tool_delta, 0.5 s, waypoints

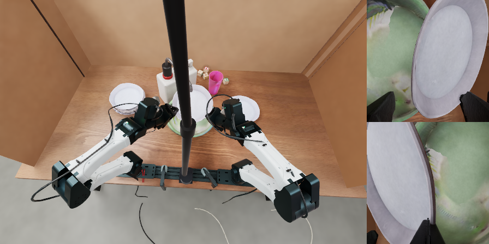R 123 688 423, -49 62 61, 63 74 -24, 3. L -42 668 424, 59 54 60, 56 -81 17, 62. Camera 878, 1 87 49, 100 -1 0

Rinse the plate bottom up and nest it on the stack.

R498493499505498499497 L499489515503501498478
